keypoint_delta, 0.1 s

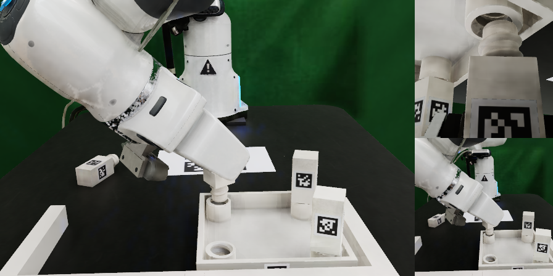R 4 191 498, 61 69 40, -52 -3 85, 30. Camera 283, -1 31 95, 100 3 0

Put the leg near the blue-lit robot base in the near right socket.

R499513497485500524516503473
